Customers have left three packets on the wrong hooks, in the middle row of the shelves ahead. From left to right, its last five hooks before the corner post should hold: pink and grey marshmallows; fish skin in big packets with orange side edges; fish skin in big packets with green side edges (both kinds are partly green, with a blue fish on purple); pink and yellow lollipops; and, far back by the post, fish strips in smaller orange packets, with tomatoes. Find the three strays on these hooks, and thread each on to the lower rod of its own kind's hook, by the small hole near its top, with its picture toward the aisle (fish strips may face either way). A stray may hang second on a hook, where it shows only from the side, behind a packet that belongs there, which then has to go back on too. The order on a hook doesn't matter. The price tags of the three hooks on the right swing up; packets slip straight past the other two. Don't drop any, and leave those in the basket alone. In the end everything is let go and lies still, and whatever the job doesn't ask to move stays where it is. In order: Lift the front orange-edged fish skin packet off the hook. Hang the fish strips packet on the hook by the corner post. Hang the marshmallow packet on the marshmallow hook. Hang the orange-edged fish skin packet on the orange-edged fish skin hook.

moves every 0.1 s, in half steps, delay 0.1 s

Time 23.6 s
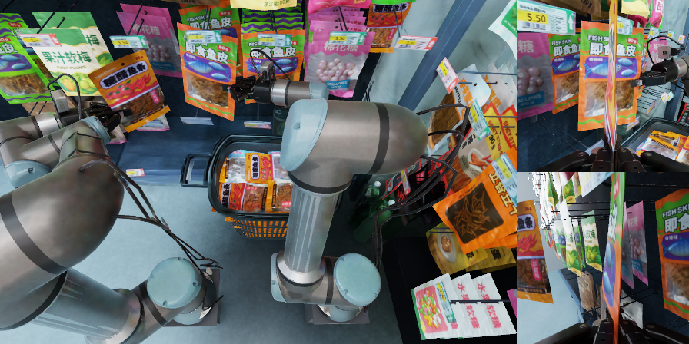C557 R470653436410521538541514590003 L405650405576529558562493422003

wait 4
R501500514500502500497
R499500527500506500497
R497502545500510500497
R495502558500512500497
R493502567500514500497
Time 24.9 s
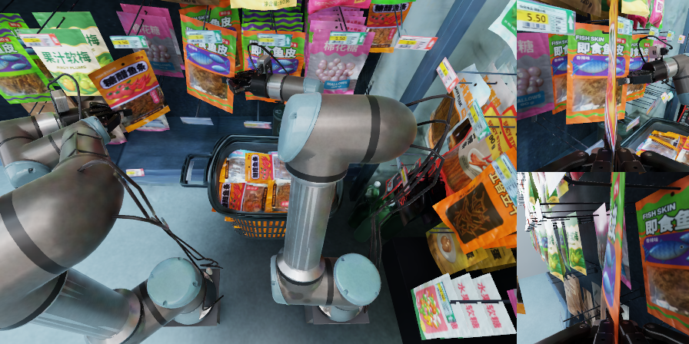C557 R469653447413521545548514587003 L405650405576529558562493422003

R500502529500502500529
R507500513500500500529
R513500504500500500529
R533500490502504498515
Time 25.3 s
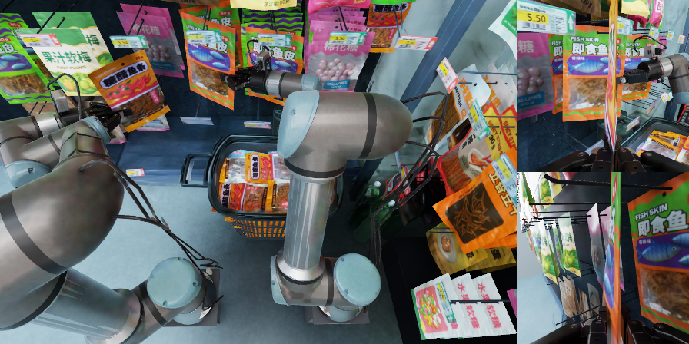C557 R469653450413521545548514586032 L405650405576529558562493422003

R553500479504510497500
R573500465507520493500 L513500506498502500497
R587498454512530487500 L529502511
R591490423509540482500 L568504523494506501497
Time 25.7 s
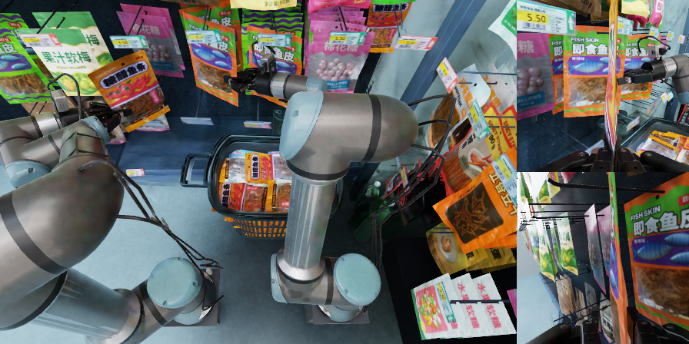C557 R476653448416521550553511584032 L405650406576529558562493422003

R594482396506550478500 L603506535490508502497
R592468368501556475538 L640508540488508502497
R594456347495562476538 L665508543488510502497
R601434341488564480538 L691508536490508502497
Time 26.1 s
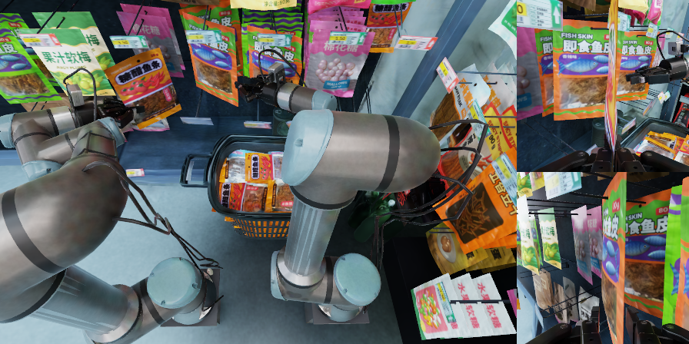C557 R486650435431527567570504571032 L418650410578532554560490420003

R609416340483566485537 L707506528492506502497
R612402345480564490522 L720504518494504501497
R616394353478562492506 L726502509
R618388354476562494500 L729500504
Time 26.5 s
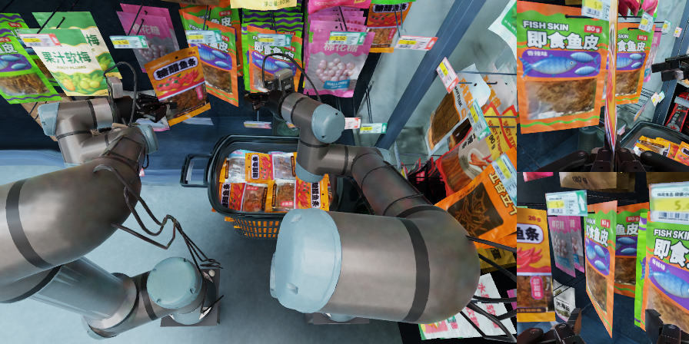C557 R497640419450535579585503553070 L440651414579534551558488419003

R620384354476564494500 L730500500
R624378351475564497500 L726498498
R623374349475566497500 L720498498
R625372347475566497500 L720498498
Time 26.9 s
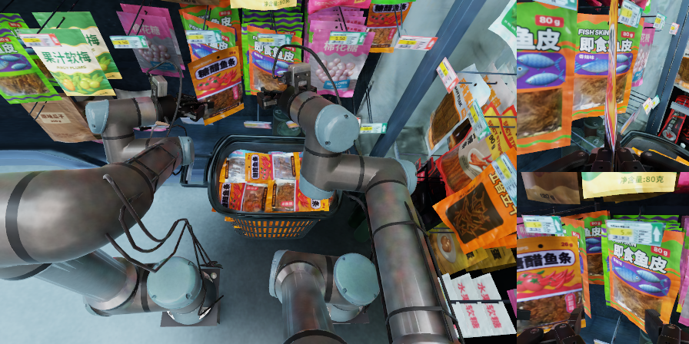C557 R513624400475545586597505525070 L471652414579535551557488419003

R624370345475566497500 L722498497
R624368343475566495500 L726500498
R624368343475566495500 L730500498
R624368343475566495500 L730500498
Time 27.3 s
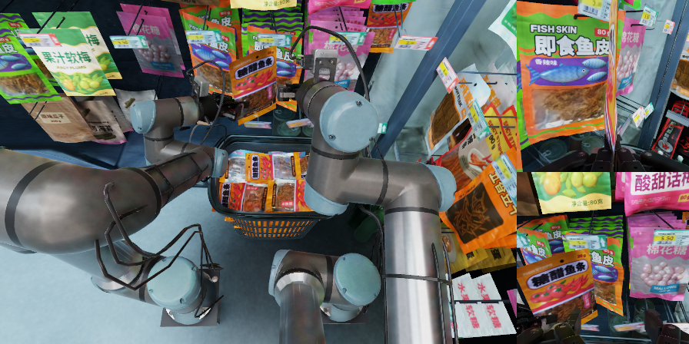C557 R527610385497553585600505501070 L494651415579535551557488419003

R622370343476564494500 L732502497
R604388365479556496500 L732502499
R588406387483546497500 L732502499
R560436421487532498500 L719504506503504493497
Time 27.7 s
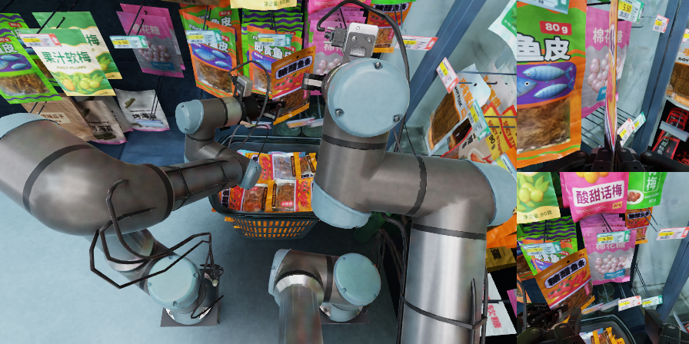C557 R542593366521562576596502472070 L525651415579534551557488419003

R537460450494520499500 L708504510504508491497
R521480471496512499500 L682506521507516484497
R509490486498506500500 L661508530508522480497
R505496493 L622508531508522480497
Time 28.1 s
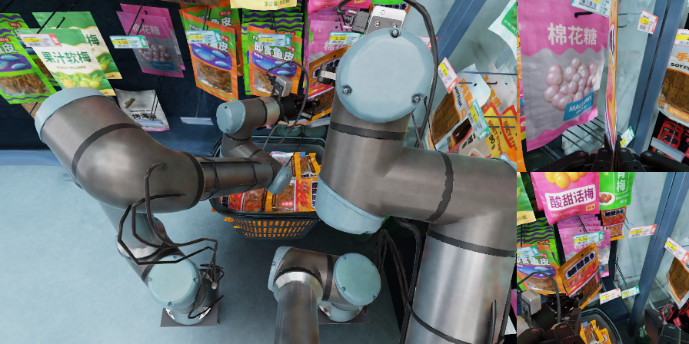C557 R547588360528564572593500464070 L549651417582530548554487416003

L591510529508522480497
L557508519506516487497
L531506514504510491497
L516506507503506495497
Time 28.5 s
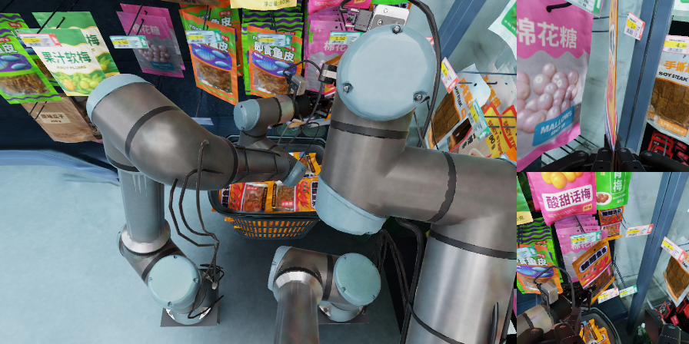C557 R547588360528564571593500463070 L560652420588522542545486412003

L507504505
L503504504
hold
hold
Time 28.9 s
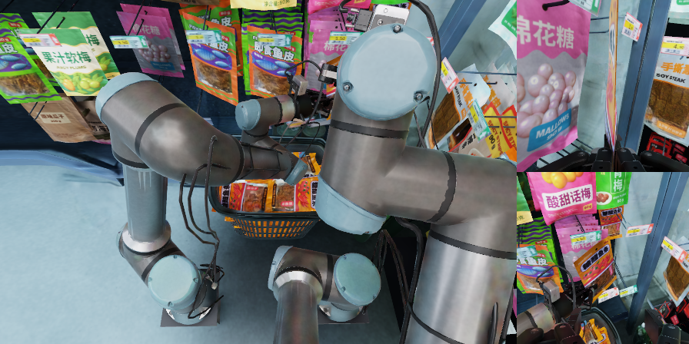C557 R547588360528565571593500463070 L560652420589520541544486411003

hold
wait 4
L513498502
L527496505
L560492513
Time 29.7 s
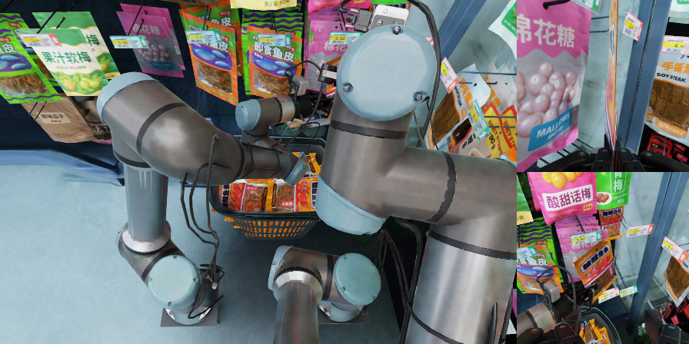C557 R547588360528564571593500463070 L561653421589520541544487411003

L587488519
L606490520
L614492518
L618494518
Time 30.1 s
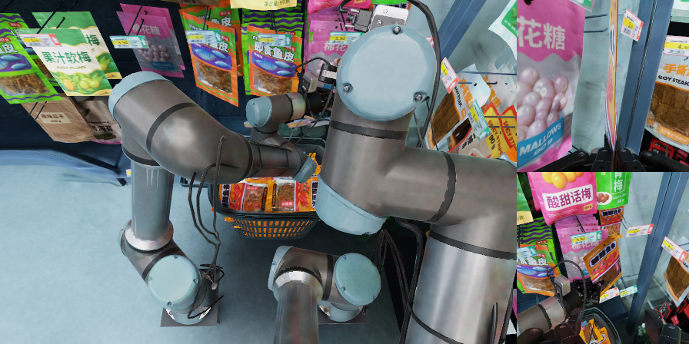C557 R547588360528564571593500463070 L571651423589520541544487411003

L618496518
L609498525
L600498533
L589496539
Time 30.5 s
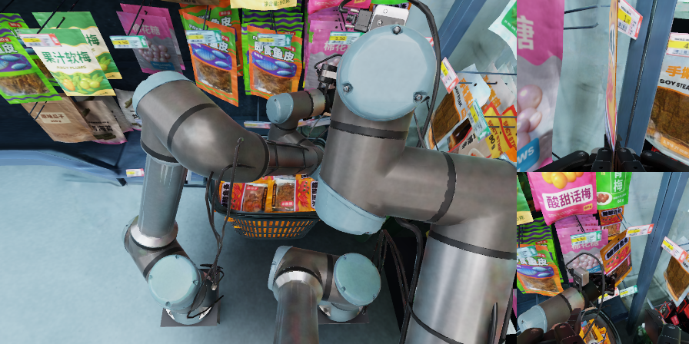C557 R547588360528564571593500463070 L585651426589520541544487411003

L580496543
L563496539
L549496531
L532498528
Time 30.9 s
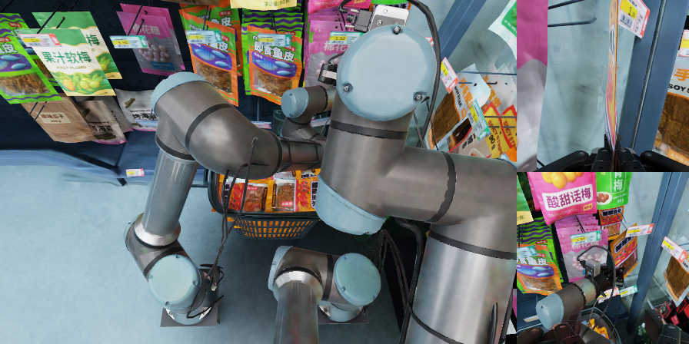C557 R547588360528564571593500463070 L593650431589520541544487411003

L520498529
L512500528
L506500529
L504502530
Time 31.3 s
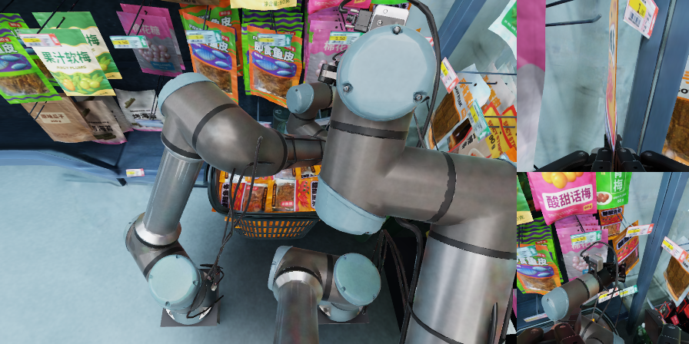C557 R547588360528564571593500463070 L596650434589521541544487411003

L503506528
L503508528
L503510528
L503510528
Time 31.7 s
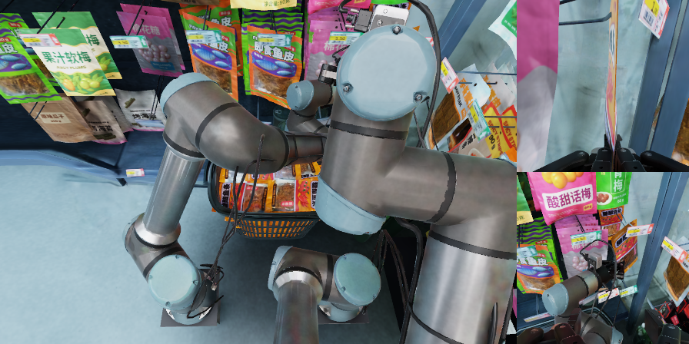C557 R547588360528564571593500463070 L596650437589520541544487411003

L506508529
L505506524
L503504516
L502502510
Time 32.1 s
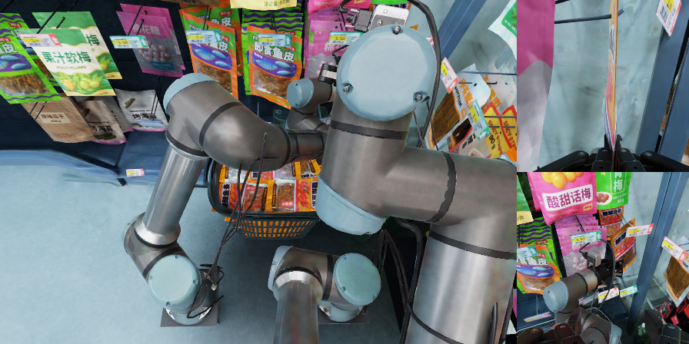C557 R547588360528564571593500463070 L597651441589521541544487411003

L501502506
hold
hold
hold
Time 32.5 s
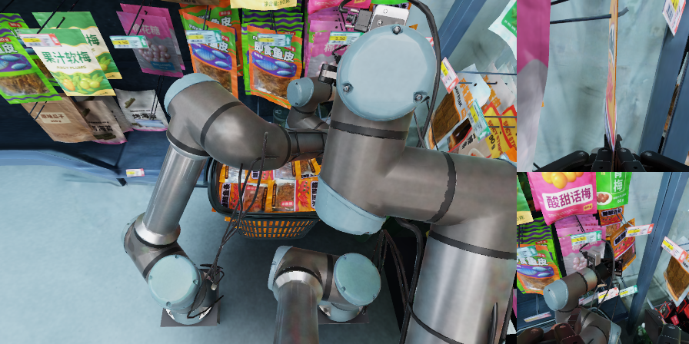C557 R547588360528564571593500463070 L597651441589521541544487411003

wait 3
L501500504
L502500510
L503500518500500500537
L505500524500500500537
L505500524500500500537
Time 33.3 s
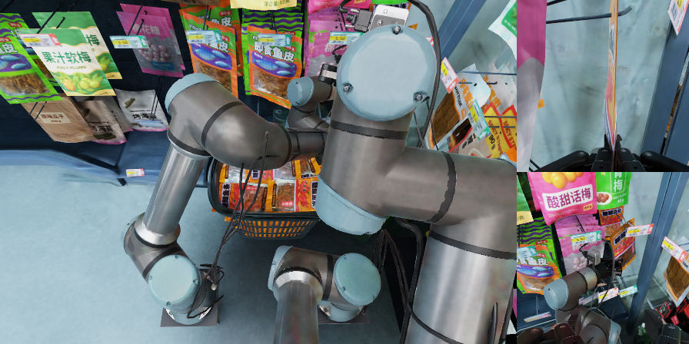C557 R547588360528564571593500463070 L597652443589521541544487411003

L504500520500500500537
L496502519502488502526
L485502517505476503512
L465502521510454508500
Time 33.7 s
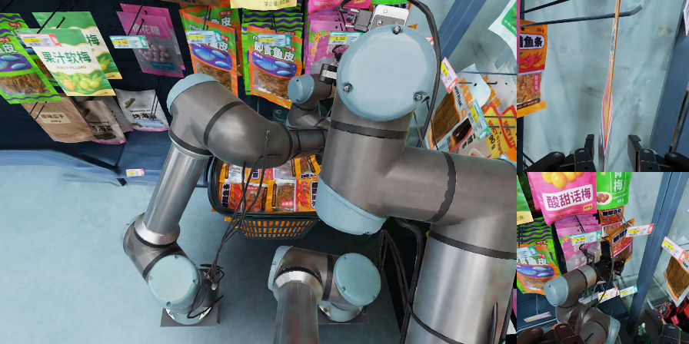C557 R547588360528564571593500463070 L597652445588521542545487412040

L449498522514436511500
L431494512515436513500
L419494502515440513500
L417492470511456514500
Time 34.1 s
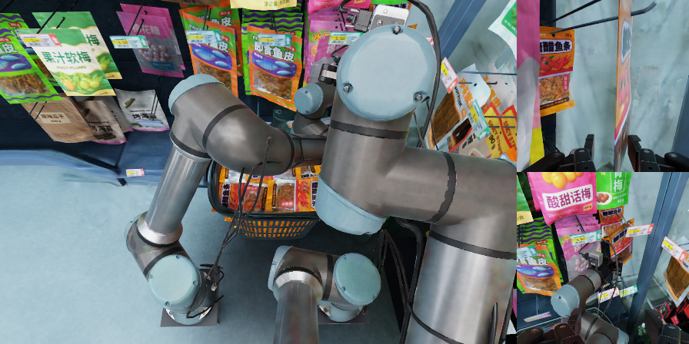C557 R547588360528564571593500463070 L592653448576522561564493423040

L421490442505468513500
L431488397499480515500
L438484363493488514500
L427484357492494512530
